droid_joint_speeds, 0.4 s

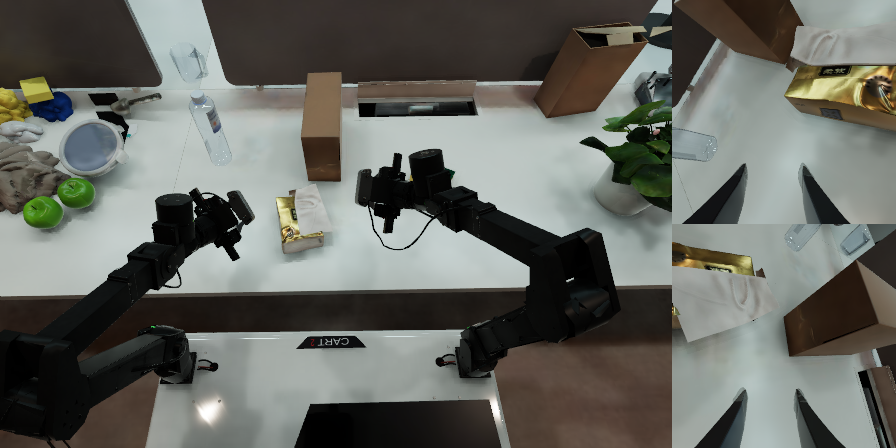R joints 21 83 46 -4 -23 -62, 345 -96 139, 51 64 -58, 82 -16 54, 35. L joints -11 58 25 0 16 52, 305 195 121, 72 -43 -55, -70 -48 -53, 35. Camera -156 -20 835, 51 -1 -86, -2 -100 0

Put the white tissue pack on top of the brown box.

[0.09, 0.35, 0.21, -0.03, -0.11, -0.28, 0.60, -0.07, 0.29, 0.13, -0.02, 0.09, 0.26, 0.59]
